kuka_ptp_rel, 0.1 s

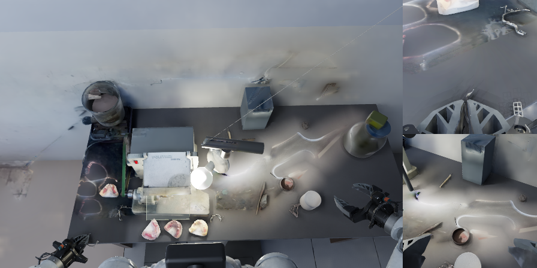R joints -148 -44 169 -101 34 27 78, 260 -504 298, 69 41 -59, 50 -87 -1, 79. L joints 148 -59 -132 -93 -20 -3 -54, 171 458 14, 65 -32 -69, -45 -90 0, 2. Camera 32 -14 1251, 44 -1 -90, -2 -100 0

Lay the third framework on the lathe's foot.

L: PTP_REL {A1 0.27, A2 -0.06, A3 -0.30, A4 -0.41, A5 -0.14, A6 0.29, A7 -0.09}
L: GRIP(0.0)
